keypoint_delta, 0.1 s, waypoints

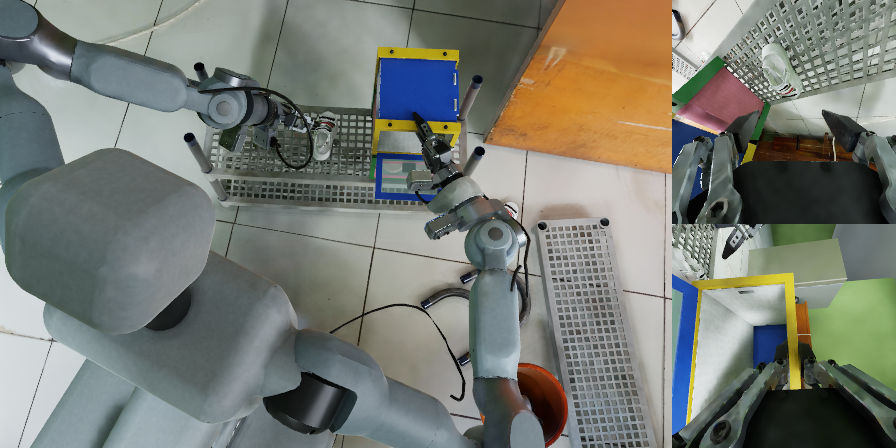R 159 1009 528, -43 1 90, 0 -100 2, 10. L -73 1155 607, 47 82 33, -79 22 57, 85. Camera 1521, 0 96 29, 100 0 0

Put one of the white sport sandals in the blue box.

R500498500499492498499513498 L460491555534501500526475460
